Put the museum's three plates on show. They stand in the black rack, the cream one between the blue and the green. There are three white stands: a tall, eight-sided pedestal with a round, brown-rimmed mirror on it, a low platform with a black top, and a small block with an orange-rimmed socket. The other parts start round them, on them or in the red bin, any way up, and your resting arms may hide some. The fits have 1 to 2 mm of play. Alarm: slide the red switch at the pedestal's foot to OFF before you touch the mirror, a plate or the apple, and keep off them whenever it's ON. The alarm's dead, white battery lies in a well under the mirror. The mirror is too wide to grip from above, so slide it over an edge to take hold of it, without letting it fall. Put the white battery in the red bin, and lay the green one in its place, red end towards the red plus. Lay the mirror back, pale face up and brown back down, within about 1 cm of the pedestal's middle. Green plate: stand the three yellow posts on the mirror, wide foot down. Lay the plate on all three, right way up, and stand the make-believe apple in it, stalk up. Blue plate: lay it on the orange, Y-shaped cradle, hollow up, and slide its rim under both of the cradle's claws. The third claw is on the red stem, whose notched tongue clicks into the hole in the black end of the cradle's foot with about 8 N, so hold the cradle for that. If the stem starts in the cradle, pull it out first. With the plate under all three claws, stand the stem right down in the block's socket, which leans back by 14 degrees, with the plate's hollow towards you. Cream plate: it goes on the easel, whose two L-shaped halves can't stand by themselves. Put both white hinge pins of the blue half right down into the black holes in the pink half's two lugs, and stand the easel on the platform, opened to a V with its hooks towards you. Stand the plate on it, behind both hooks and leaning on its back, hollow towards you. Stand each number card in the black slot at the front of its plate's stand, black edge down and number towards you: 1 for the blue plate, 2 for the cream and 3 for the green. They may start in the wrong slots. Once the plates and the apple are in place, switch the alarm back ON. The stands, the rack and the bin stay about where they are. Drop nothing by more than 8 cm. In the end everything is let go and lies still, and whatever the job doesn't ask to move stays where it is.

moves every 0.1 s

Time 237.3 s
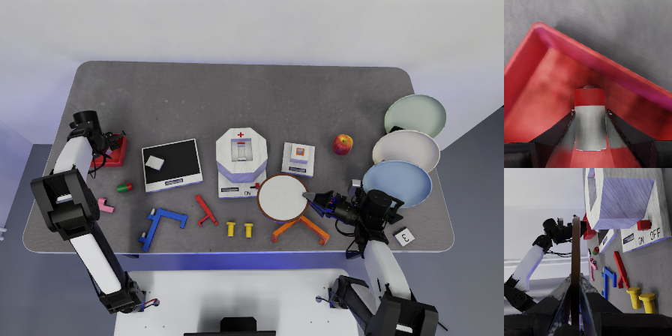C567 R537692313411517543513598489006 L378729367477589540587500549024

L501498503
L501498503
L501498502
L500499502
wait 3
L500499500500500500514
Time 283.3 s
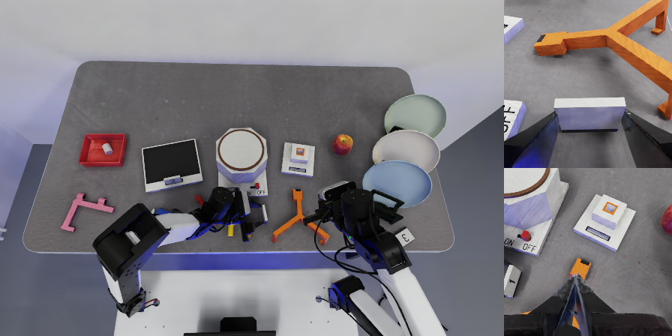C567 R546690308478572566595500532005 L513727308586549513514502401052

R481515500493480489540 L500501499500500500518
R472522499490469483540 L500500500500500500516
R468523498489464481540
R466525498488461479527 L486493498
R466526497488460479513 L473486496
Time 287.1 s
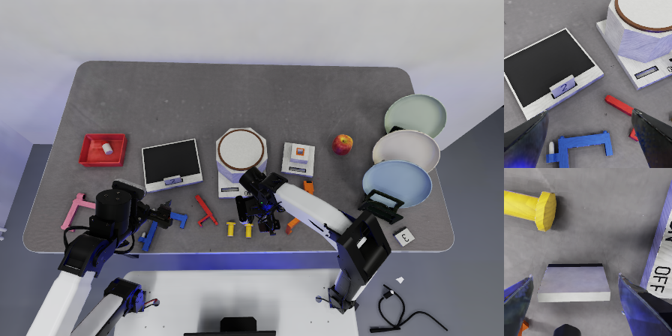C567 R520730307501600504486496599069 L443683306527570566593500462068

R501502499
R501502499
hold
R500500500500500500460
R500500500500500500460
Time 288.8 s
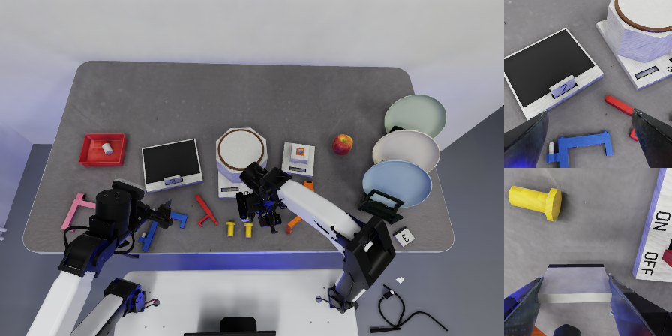C567 R521722307501600503486497599052 L443683306527570566593500462068

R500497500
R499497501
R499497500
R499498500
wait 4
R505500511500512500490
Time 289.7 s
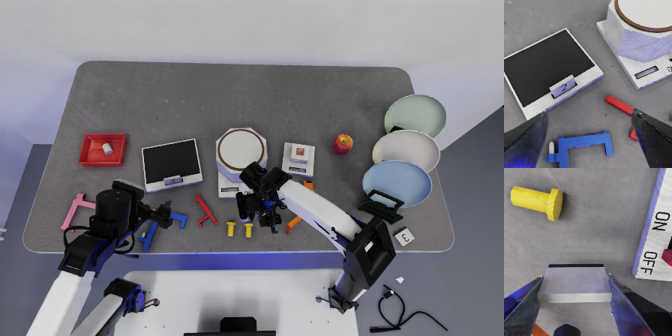C567 R521722307501600503487497599052 L443683306527570566593500462068

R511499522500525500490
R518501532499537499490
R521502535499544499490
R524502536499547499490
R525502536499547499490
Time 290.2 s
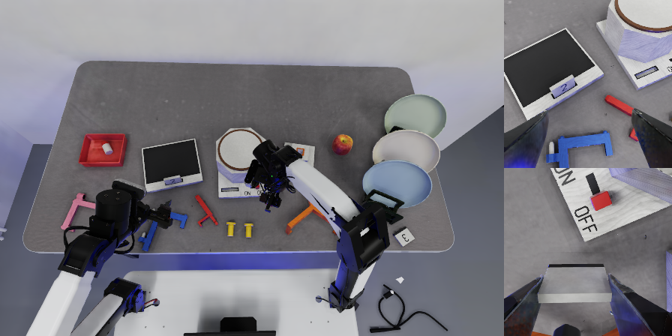C567 R526721320503600502545497589052 L443683306527570566593500462068

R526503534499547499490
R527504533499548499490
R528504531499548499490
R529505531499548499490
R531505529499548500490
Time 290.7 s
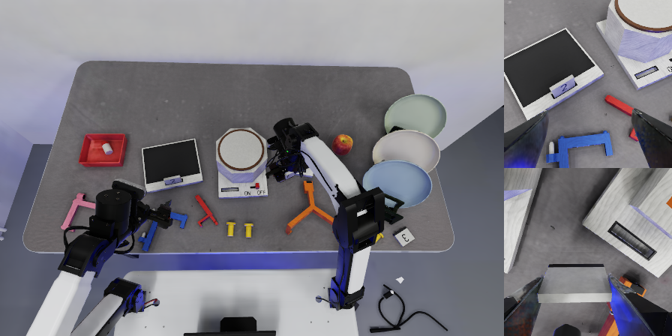C567 R534722336504600499594497535052 L443683306527570566593500462068

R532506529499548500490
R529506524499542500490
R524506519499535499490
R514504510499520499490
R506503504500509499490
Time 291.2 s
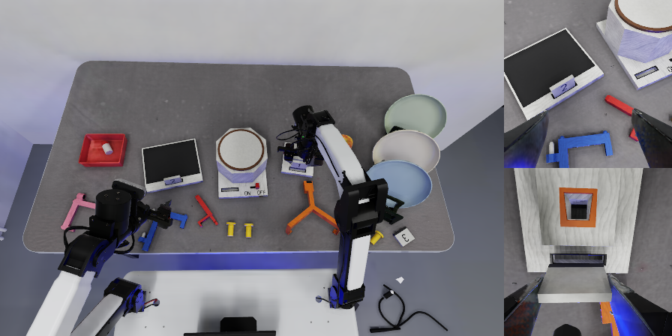C567 R541723347501600497599498483052 L443683306527570566593500462068

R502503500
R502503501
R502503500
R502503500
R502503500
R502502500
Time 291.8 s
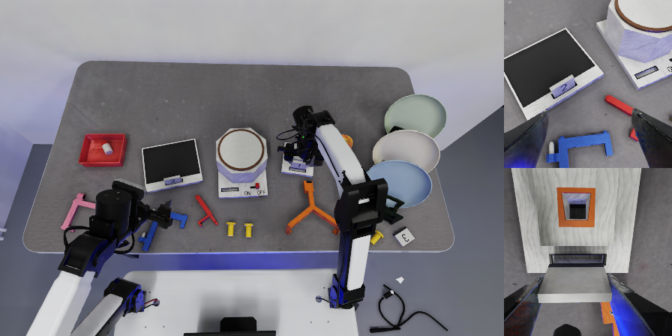C567 R541723347502600497598498482052 L443683306527570566593500462068

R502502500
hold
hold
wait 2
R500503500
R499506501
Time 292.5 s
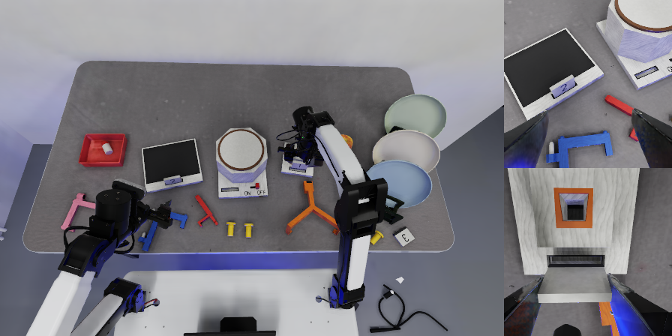C567 R542724347502600497598497482052 L443683306527570566593500462068

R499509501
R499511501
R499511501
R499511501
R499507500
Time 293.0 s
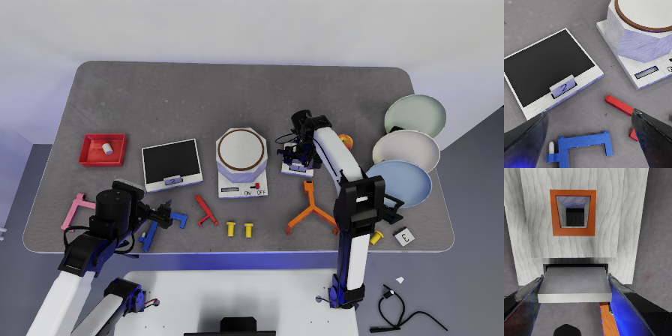C567 R542729347503600497598497482052 L443683306527570566593500462068

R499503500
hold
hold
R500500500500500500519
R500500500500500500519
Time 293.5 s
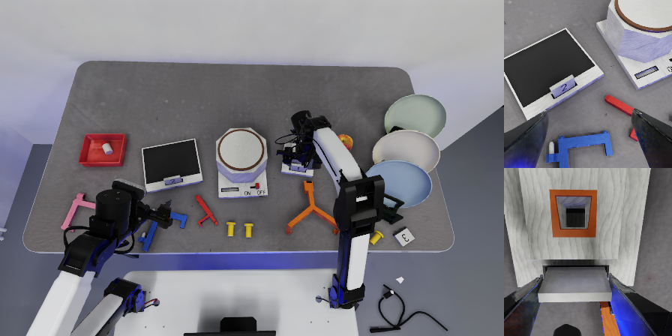C567 R541729347503600497598497482060 L443683306527570566593500462068

R500500500500500500516
hold
hold
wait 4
R500486500
R500472500
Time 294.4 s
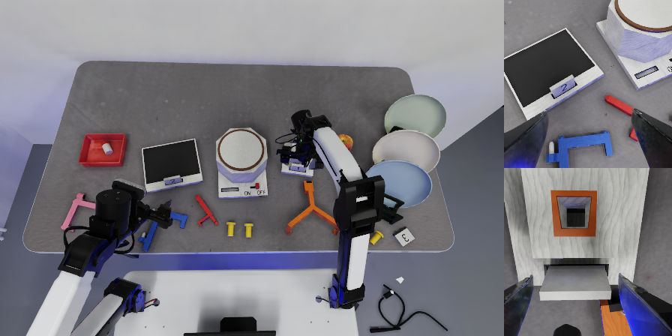C567 R541727348503600497598497482069 L443683306527570566593500462068

R511462492500508502500
R523460483499517505500
R539467474499530508500
R548478467498539510500
R550484465498542511500
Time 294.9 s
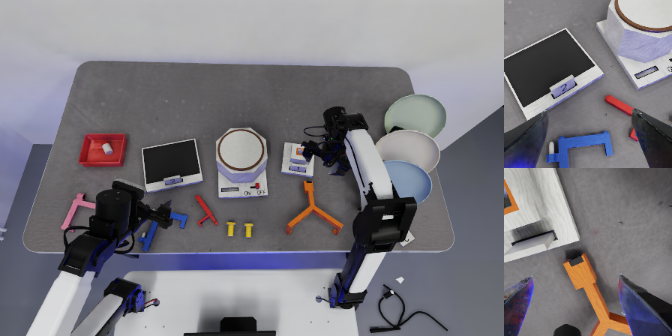C567 R556712340492600497584504445069 L443683306527570566593500462068

R549484467500542511500
R548485465500542511500
R547487463500542512500
R546490460499542513500
R546492459499541514500
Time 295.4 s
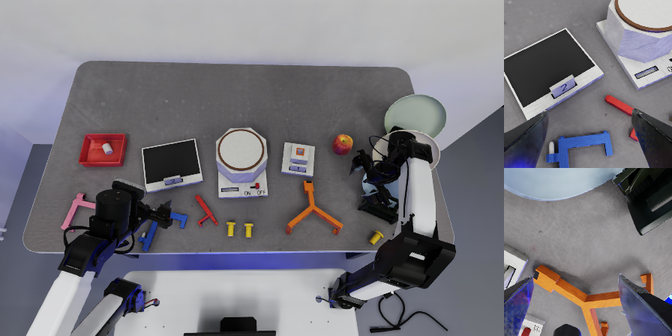C567 R581706327476597507527513405069 L443683306527570566593500462068

R545496456499540514500
R545499454499540514500
R545504455500540514500
R545508456500539514500
R545514459500538513500
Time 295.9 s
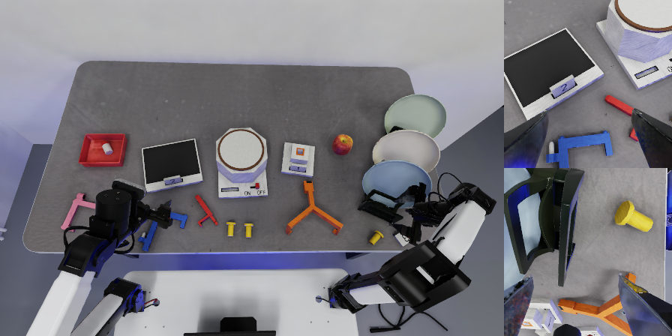C567 R608707309466591524460509409069 L443683306527570566593500462068

R546518461500538512500
R546523463500538511500
R547525465500537510500
R538521472500530509500
R530516479500524507500
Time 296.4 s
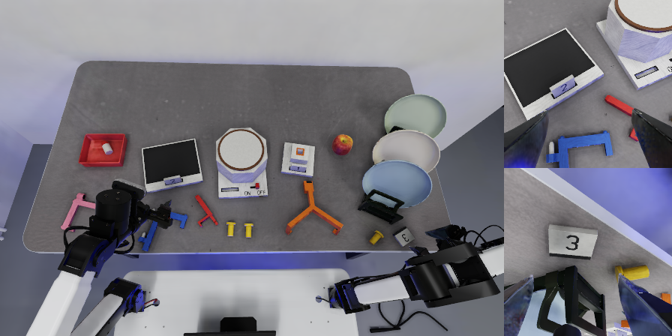C567 R632719294470587540417497444069 L443683306527570566593500462068

R516506490501513503500
R507500498501505501500
R501497502
R500497501
R500497501
R500497501
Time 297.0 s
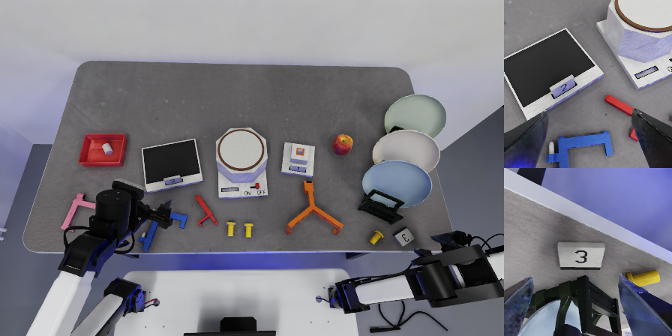C567 R635720292471586542413495451069 L443683306527570566593500462068

R499498500
R499498500
hold
hold
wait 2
R496510505500501500500
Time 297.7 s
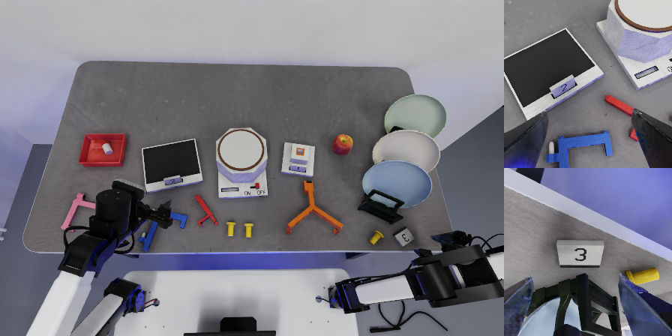C567 R635720292471586543413495451069 L443683306527570566593500462068

R492521510501502500500
R490527513
R493527514
R495524513
R495524512
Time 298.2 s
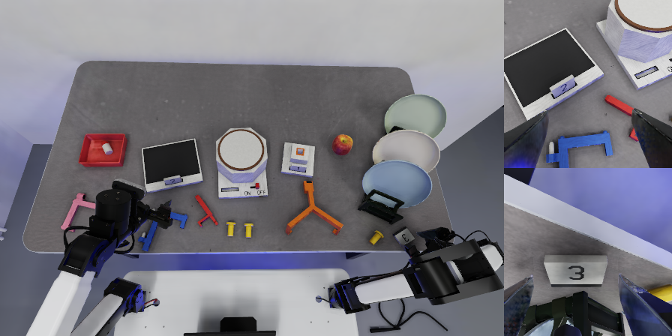C567 R631731298472585544412495452069 L443683306527570566593500462068

R497515507
R499507503
R500503501
R499503500
R498502500
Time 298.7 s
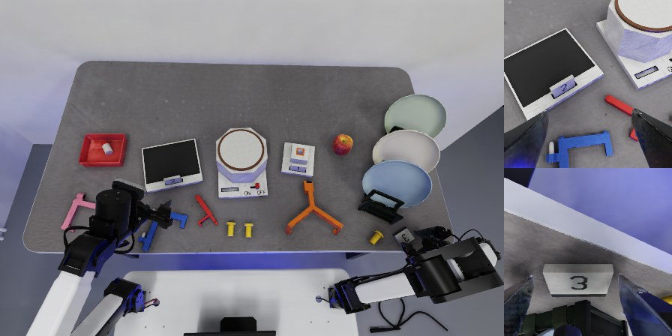C567 R631733299472585544412496453069 L443683306527570566593500462068

R498502500
hold
hold
R500501500500500501460
R500500500500500500460
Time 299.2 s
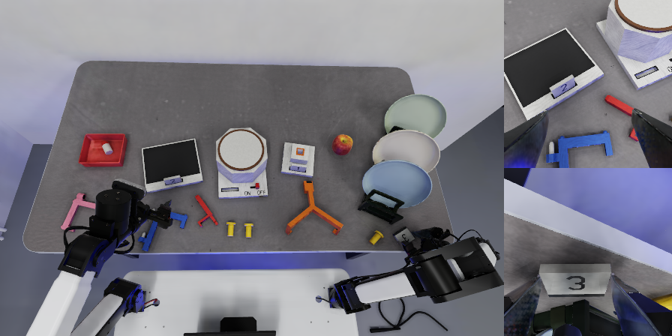C567 R630733299471585545412495453054 L443683306527570566593500462068

R501500500500500500460
R501500499500500499460
R501500499500500499460
R501500499500500500460
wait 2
R501491500
